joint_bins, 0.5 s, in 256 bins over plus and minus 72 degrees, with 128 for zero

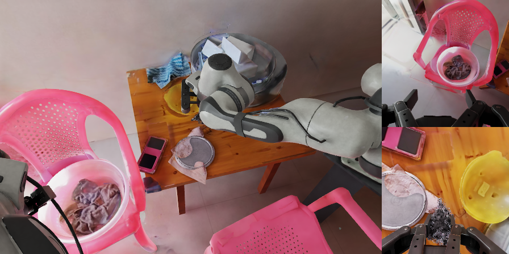R joints -68 -68 103 -116 71 124 -47, 479 -87 102, 25 -5 -97, 73 -65 22, 37. L joints 6 -63 5 -160 0 126 7, 352 525 412, 49 -1 -87, 1 -100 1, 88. Camera -9 397 947, 45 -40 -80, -66 -75 0

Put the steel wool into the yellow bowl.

85 123 138 181 101 101 90 0 128 128 128 128 128 128 128 255
